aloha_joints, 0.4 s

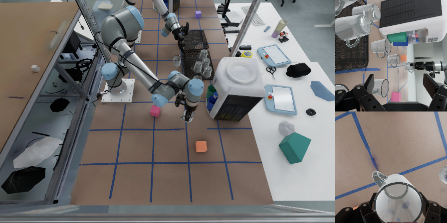R joints 49 -67 92 -116 -90 159, 556 -682 139, -1 0 -100, 34 94 0, 73. L joints -103 -123 -113 23 39 -55, 551 -105 204, 33 -88 -35, 0 -37 93, 87. Camera 432 -1123 1004, -2 48 -88, 100 0 -2
[-1.799, -2.155, -1.970, 0.396, 0.674, -0.954, 0.99, 0.854, -1.166, 1.608, -2.024, -1.575, 2.775, 0.84]

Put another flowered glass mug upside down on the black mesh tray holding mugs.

[-1.766, -2.287, -1.970, 0.950, 0.553, -1.228, 1.00, 0.827, -1.244, 1.654, -1.993, -1.576, 2.748, 0.38]
